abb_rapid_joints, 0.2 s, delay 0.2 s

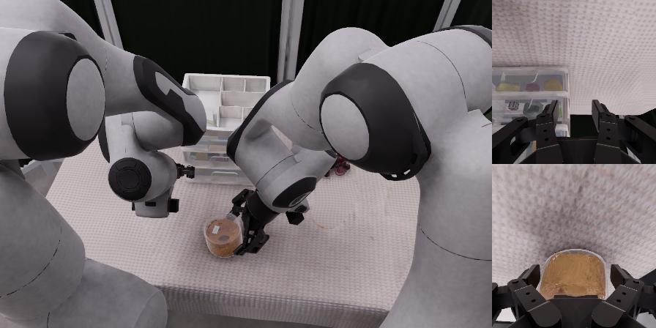R joints 34 20 4 -143 82 148 -14, 308 76 24, -20 54 -82, -94 -34 0, 85. L joints -14 -7 14 -158 165 167 -32, 409 234 130, 67 3 -74, -5 100 0, 41. Camera -208 3 911, 64 6 -77, 10 -100 1
T_ROB_R: MoveAbsJ [33.7,19.6,4.3,-143.4,81.5,147.8,-14.0], vmax, fine, tool0;
T_ROB_R: g_MoveTo 84.9;
T_ROB_L: MoveAbsJ [-13.9,-7.2,13.6,-157.9,165.4,166.6,-31.9], vmax, fine, tool0;
T_ROB_L: g_MoveTo 41.4;

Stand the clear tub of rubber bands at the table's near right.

T_ROB_R: MoveAbsJ [33.9,20.2,4.6,-142.9,82.0,148.0,-14.1], vmax, fine, tool0;
T_ROB_R: g_MoveTo 41.0;
